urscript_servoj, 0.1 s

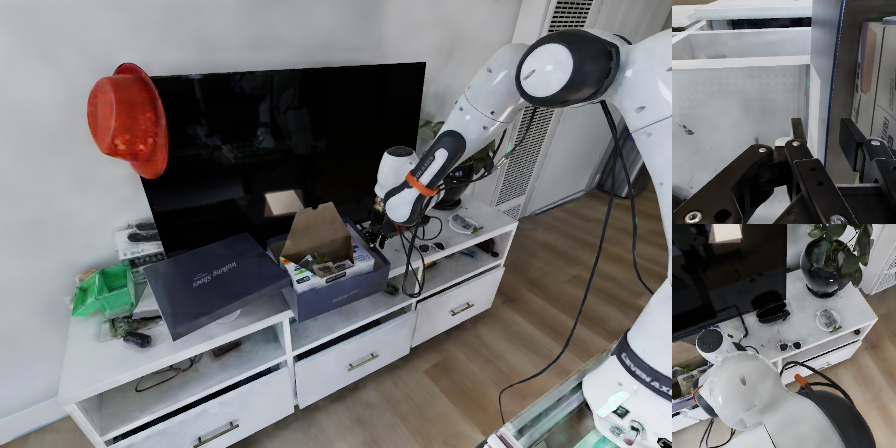R joints 3 41 4 -111 -17 163 24, 647 92 609, 17 1 -99, 2 100 1, 31. Camera -40 615 1229, 74 -40 -53, -47 -88 1
servoj([0.0521, 0.7118, 0.0711, -1.9342, -0.2936, 2.8429, 0.4114])
rq_move(165)

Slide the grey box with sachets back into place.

servoj([0.0780, 0.7511, 0.0508, -1.8850, -0.3064, 2.8387, 0.4248])
rq_move(163)
